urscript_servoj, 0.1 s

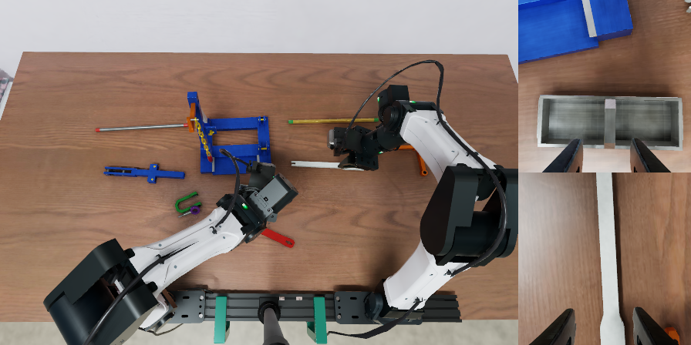R joints -2 113 79 -56 -26 -88, 362 -193 68, 2 43 -90, 100 -8 -2, 37. L joints -51 91 49 -24 -19 -37, 261 29 62, 49 -7 -87, -16 -99 -1, 30. Camera 60 34 796, 34 -1 -94, 0 -100 1
servoj([-0.0341, 1.9737, 1.3790, -0.9793, -0.4506, -1.5295]) # right
rq_move(152) # right
servoj([-0.8841, 1.5887, 0.8521, -0.4256, -0.3319, -0.6429]) # left
rq_move(170) # left

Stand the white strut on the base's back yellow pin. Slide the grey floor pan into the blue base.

servoj([-0.0124, 1.9998, 1.3787, -0.9426, -0.4496, -1.5465]) # right
rq_move(153) # right
servoj([-0.8841, 1.5887, 0.8530, -0.4255, -0.3319, -0.6429]) # left
